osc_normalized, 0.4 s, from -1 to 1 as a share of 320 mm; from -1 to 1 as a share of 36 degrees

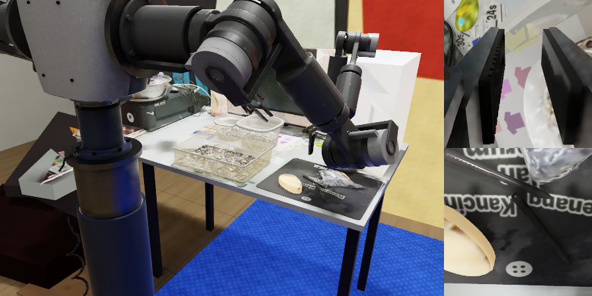R 455 -421 94, -4 2 -100, -3 -100 -2, 74. L 619 -149 132, 36 -61 -71, -68 35 -64, 20. Camera -541 -698 539, 78 50 -39, 54 -84 0

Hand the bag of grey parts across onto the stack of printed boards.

[0.000, 0.000, 0.000, 0.000, 0.000, 0.000, -0.98, -0.022, 0.038, 0.005, -0.038, 0.031, -0.037, 0.43]
